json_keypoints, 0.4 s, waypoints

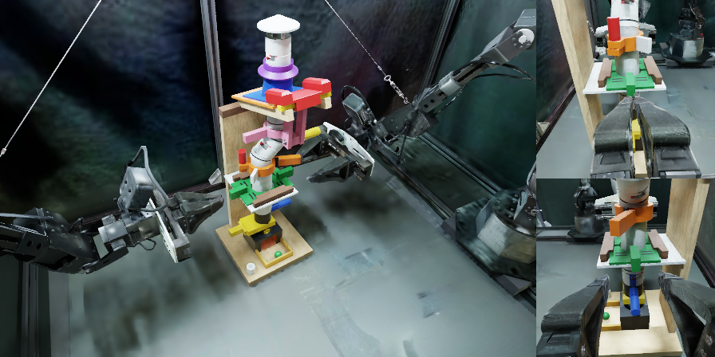R 227 -101 175, -12 99 -1, 99 12 -1, 47. L 211 78 179, 11 -99 0, -99 -11 1, 0. Camera -225 189 633, 67 -32 -67, -42 -91 1
{"right": {"points": [241.6, -220.5, 175.9, 193.6, -105.5, 175.0, 260.1, -97.3, 174.2]}, "left": {"points": [197.6, 197.8, 178.0, 200.7, 77.4, 178.7, 220.6, 79.6, 178.5]}}

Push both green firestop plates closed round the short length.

{"right": {"points": [242.9, -220.0, 179.2, 195.3, -104.8, 179.0, 262.8, -96.9, 178.7]}, "left": {"points": [197.5, 197.8, 177.9, 200.8, 77.4, 178.6, 220.7, 79.6, 178.4]}}
